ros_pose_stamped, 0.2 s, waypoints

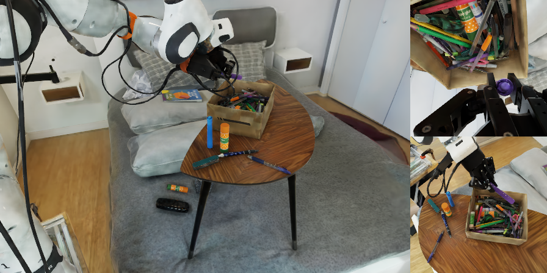R 713 148 186, 58 15 -80, -24 97 0, 18. Camera 146 -535 557, 46 67 -58, 81 -58 -2
pose: {position: {x: 0.7134, y: 0.1483, z: 0.1861}, orientation: {x: -0.113, y: 0.942, z: 0.040, w: 0.314}}
gripper: {position: 0.0175}

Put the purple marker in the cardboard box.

pose: {position: {x: 0.7073, y: 0.1456, z: 0.1845}, orientation: {x: -0.112, y: 0.943, z: 0.037, w: 0.312}}
gripper: {position: 0.0005}
